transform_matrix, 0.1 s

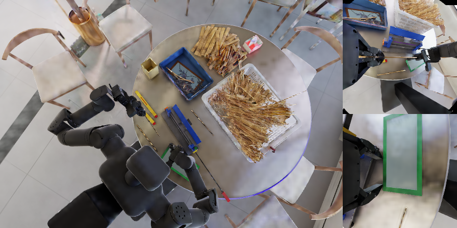R 239 -17 -2, 17 5 -98, -30 95 0, 92. L 198 285 242, 16 -50 -85, -97 5 -22, 5. Camera 182 -24 1450, 13 16 -98, 78 -62 0
right matrix: -0.939 -0.301 0.168 0.239 -0.297 0.954 0.051 -0.017 -0.175 -0.002 -0.985 -0.002; gripper: 0.092
left matrix: -0.155 -0.974 0.165 0.198 -0.867 0.054 -0.496 0.285 0.474 -0.220 -0.853 0.242; gripper: 0.005

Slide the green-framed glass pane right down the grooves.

right matrix: -0.928 -0.333 0.166 0.221 -0.328 0.943 0.057 -0.026 -0.176 -0.002 -0.984 -0.005
left matrix: -0.155 -0.974 0.165 0.198 -0.866 0.053 -0.497 0.285 0.475 -0.220 -0.852 0.242; gripper: 0.000
